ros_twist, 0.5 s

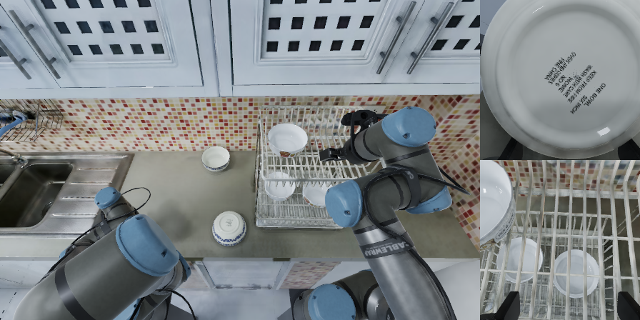R 374 -355 427, 49 2 -87, 3 -100 -1, 88. L 294 393 29, 1 0 -100, 82 57 1, 88. Camera -80 -60 983, 63 2 -78, 1 -100 -2

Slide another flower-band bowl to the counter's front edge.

right_twist: {linear: {x: 0.000, y: 0.000, z: 0.000}, angular: {x: 0.00, y: 0.00, z: 0.00}}
right_gripper: {position: 0.088}
left_twist: {linear: {x: -0.032, y: 0.047, z: 0.000}, angular: {x: 0.00, y: 0.00, z: 0.00}}
left_gripper: {position: 0.087}
